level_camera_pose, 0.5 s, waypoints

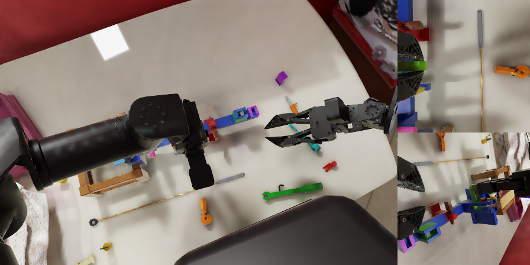R 192 781 194, -82 57 -1, -1 0 100, 24. L -20 816 158, 1 100 0, -96 1 -27, 16. Camera 942, 0 97 24, 100 0 0
R548695299418557499499500600024 L495704290501600500404501473016

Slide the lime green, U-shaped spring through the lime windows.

R548695298418557499499500600025 L494704291501600500404501473000
